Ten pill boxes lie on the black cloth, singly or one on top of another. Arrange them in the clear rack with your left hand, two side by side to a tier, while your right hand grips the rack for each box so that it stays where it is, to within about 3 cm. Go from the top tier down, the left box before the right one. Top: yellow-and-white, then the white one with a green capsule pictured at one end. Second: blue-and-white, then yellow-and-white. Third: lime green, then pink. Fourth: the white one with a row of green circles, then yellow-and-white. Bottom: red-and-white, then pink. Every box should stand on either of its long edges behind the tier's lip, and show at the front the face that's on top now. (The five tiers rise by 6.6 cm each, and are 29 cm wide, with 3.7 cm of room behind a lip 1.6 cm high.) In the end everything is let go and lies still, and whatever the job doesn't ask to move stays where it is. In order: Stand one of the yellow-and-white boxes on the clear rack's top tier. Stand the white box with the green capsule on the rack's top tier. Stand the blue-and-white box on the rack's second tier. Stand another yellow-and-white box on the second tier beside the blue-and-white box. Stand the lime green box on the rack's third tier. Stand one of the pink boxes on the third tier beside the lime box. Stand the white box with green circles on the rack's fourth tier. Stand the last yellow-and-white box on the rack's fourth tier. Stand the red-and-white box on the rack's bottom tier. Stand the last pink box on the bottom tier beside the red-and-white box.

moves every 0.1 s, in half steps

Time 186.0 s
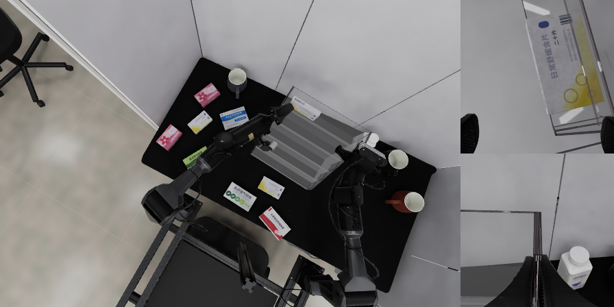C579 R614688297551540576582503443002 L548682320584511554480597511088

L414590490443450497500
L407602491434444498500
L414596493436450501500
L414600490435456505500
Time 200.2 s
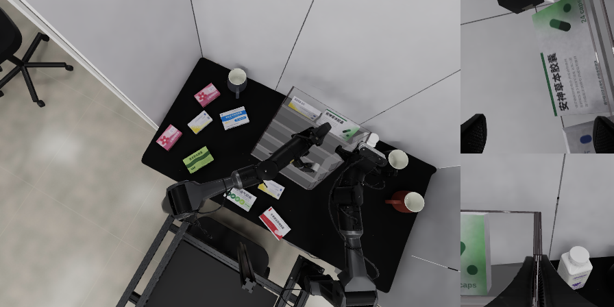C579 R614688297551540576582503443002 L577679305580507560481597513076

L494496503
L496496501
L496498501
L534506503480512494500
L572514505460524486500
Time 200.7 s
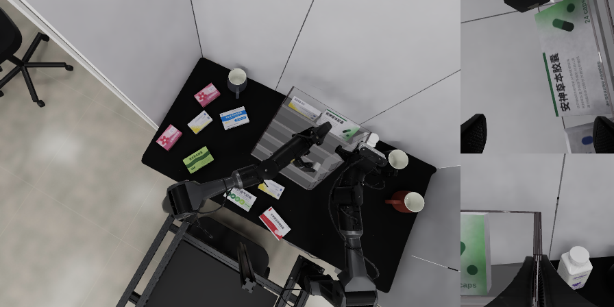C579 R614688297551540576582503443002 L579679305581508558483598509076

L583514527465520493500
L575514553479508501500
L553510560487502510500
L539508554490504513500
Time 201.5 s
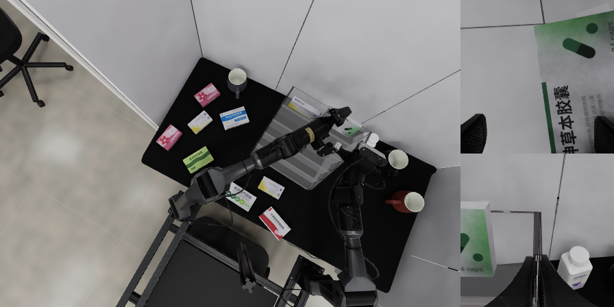C579 R614688297551540576582503443002 L593680315584521549479598494076

L503508511
L501508510499502499500
L494506494499504499500
L486504480499506499500
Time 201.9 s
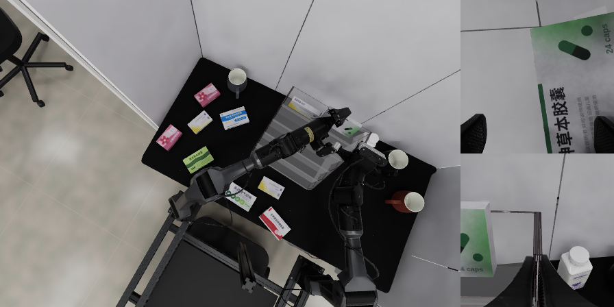C579 R614688297551540576582503443002 L593681314585523547478597493076

L469498457
L458488440499504496500
L456478431499504493500
L461474432500502494500
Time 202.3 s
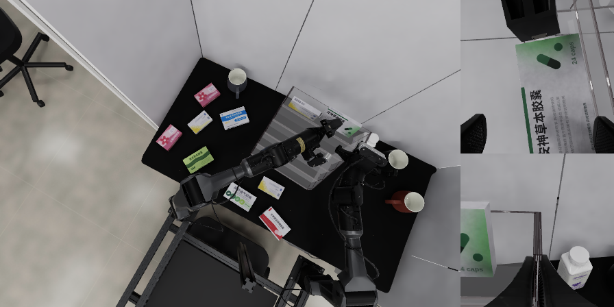C579 R614688297551540576582503443002 L586682305585525546476597491076

L476480459500502494500
L490484482
L499490496
L501494496
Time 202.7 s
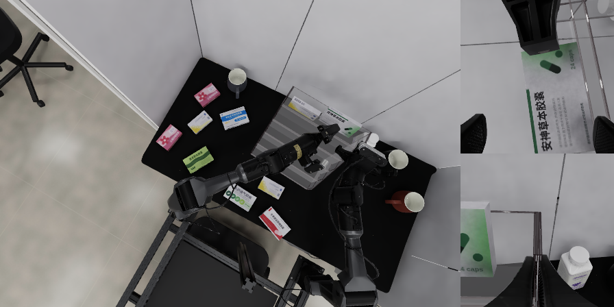C579 R614688297551540576582503443002 L583680302585525546476597491076

L500494497
L501492499
L503490497
L503488497
L501488499
L503488497
L501488499
L501488499
L503488497
L501488499
L501488499
L503488497
L503488497
L501488499
L503488497
L503488497
L501488499
L503488497
L503488497
L501488499
L503488497
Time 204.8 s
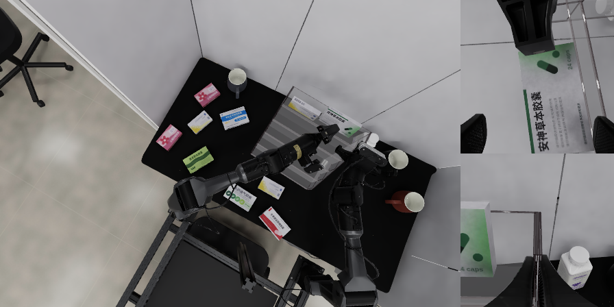C579 R614688297551540576582503443002 L583681301585525546476597491076

L480494506494496497523
L458500514486492500523
L414516535470480504511
L380532552456470507500
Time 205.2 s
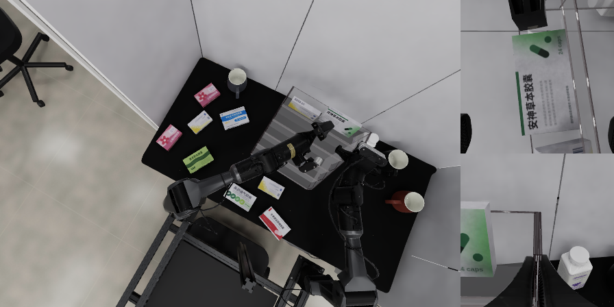C579 R614688297551540576582503443002 L575682303582531548475595481098

L361548559446462508500
L357554557443458505500
L363566555443458505500
L365574552443460505500
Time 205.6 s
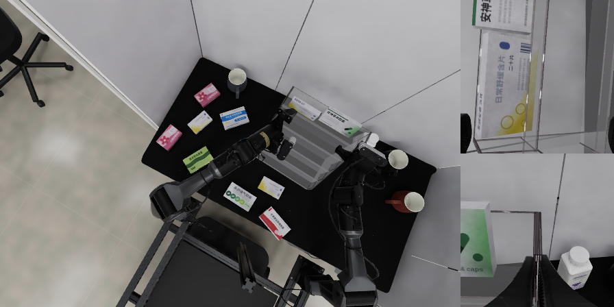C579 R614688297551540576582503443002 L551690313567551554479583449098

L377586552445460507500
L382594552445462507500
L389602553445462507500
L394606555443462505500
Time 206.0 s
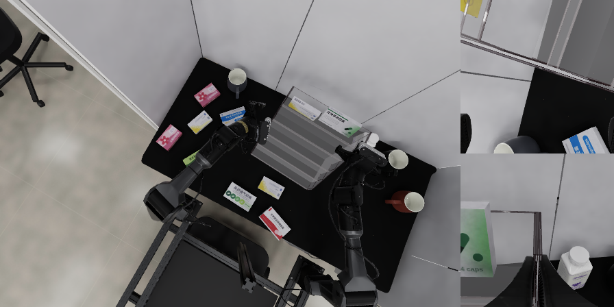C579 R614688297551540576582503443002 L531704322552570550491562422098

L401612553442462504500
L404622553439462504500
L406628550438462503500
L406628548438462500500
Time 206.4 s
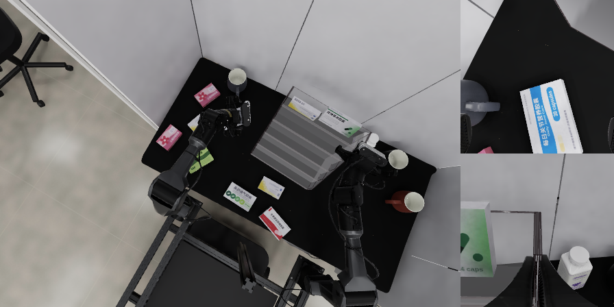C579 R614688297551540576582503443002 L514723332539585534509533406098

L412628542441460497500
L418624539443460494500
L445600529459468493500
L469578522473478493500
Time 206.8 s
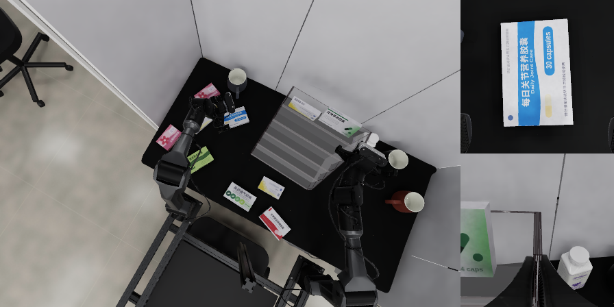C579 R614688297551540576582503443002 L501742338534593516529505405098

L491552514487488496500
L504542510493494496500
L504526510499496496500
L504518507
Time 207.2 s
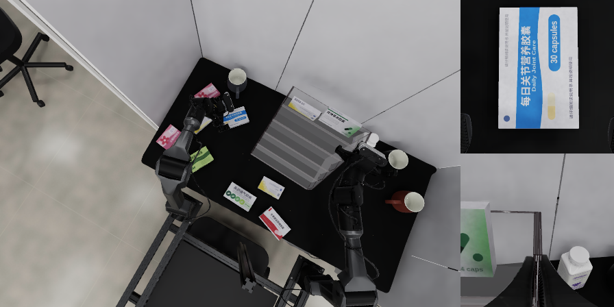C579 R614688297551540576582503443002 L501747338534593513532501405098

L503510506
L501508504
L501508504
L501508504
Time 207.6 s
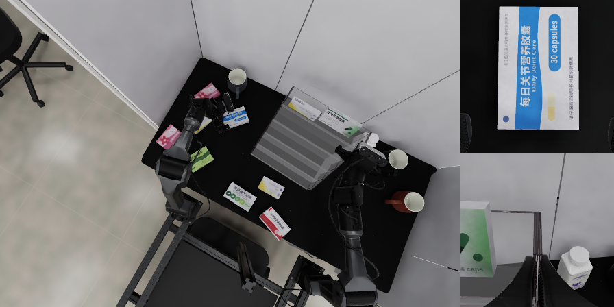C579 R614688297551540576582503443002 L501747338534593513533501405098

L501506507
L501506507
L501506507
L503506506
L501506507
L501506504
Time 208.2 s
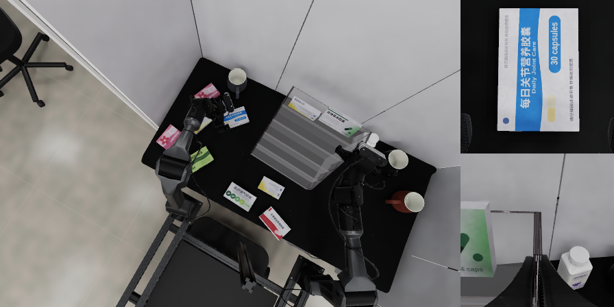C579 R614688297551540576582503443002 L501748339535593513533501405098

L501504504
L501504504
L501504504
L501504504
L501506504
L501504504
hold
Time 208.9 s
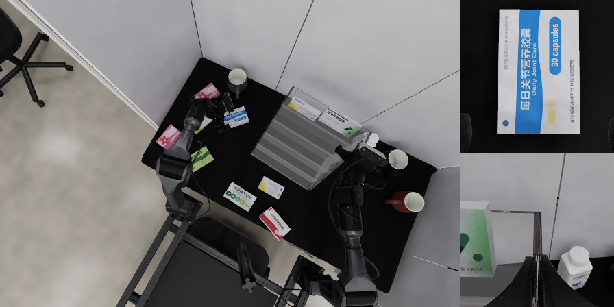C579 R614688297551540576582503443002 L501748339536593513533501405098

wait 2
L503526503
L504550504
L506562503
L507562501
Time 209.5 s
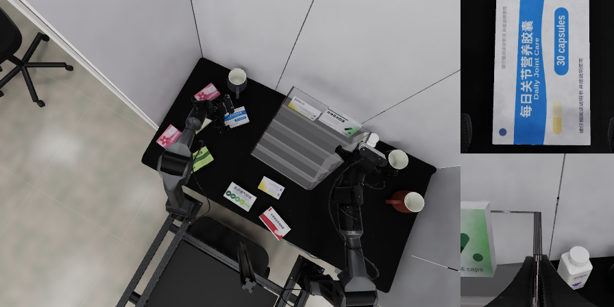C579 R614688297551540576582503443002 L502755340536592513533501406098

L507548501
L507538501
L506522500500500500466
L506510497500500500466
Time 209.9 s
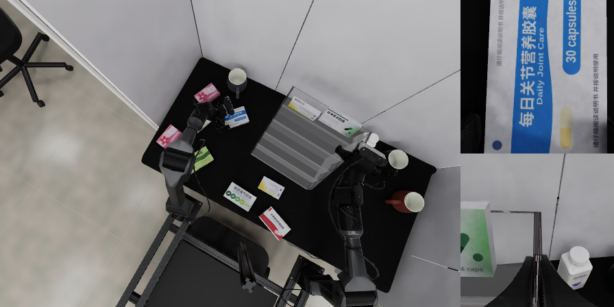C579 R614688297551540576582503443002 L502761340536592514534501406079

L506504494500502500480
L506504494500502500492
L503504494499502501494
L503504494499502501494
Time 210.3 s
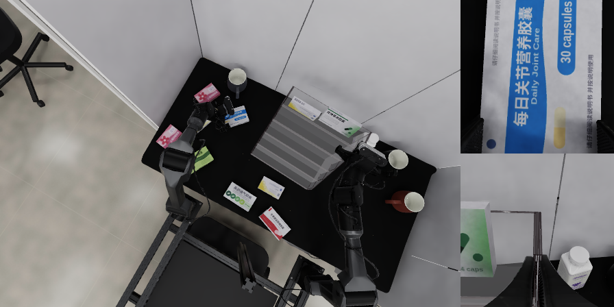C579 R614688297551540576582503443002 L502761340536592514534501406071

L503504494499502501494
L503498494499500501484
L503490494
L503464492503502500490
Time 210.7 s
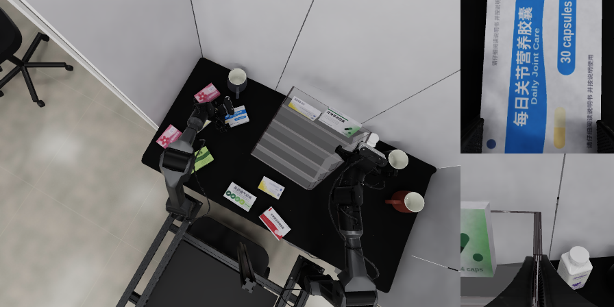C579 R614688297551540576582503443002 L502760341536592514535501406071

L504440487506506500490
L504392476524518502490
L503360463538526502490
L503342452554534506490
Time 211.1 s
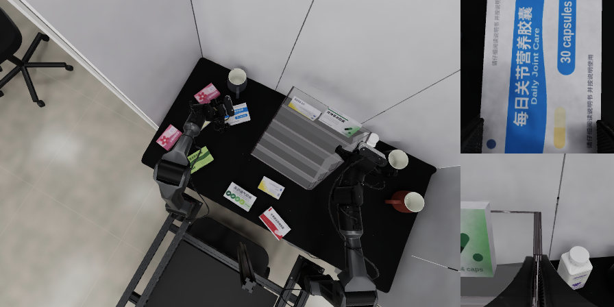C579 R614688297551540576582503443002 L502744337538589525528515405071

L502342445561538507490
L506344443566540510490
L510344448571540509490
L531348452571538506490
